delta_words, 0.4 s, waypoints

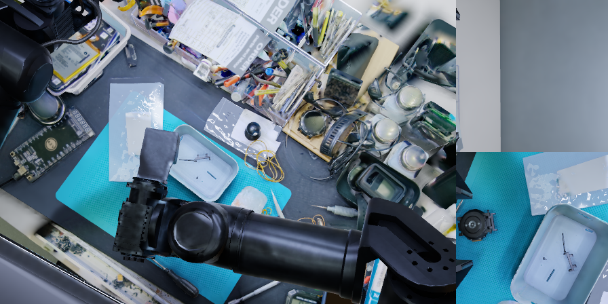R -113 937 32, 0 100 0, 99 0 -17, 67. L -111 780 455, 59 30 75, 79 -2 -61, 107. Camera 1010, 0 99 16, 100 0 0

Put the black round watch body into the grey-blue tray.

R left 9 down 2 near 18 ccw 5 open 1
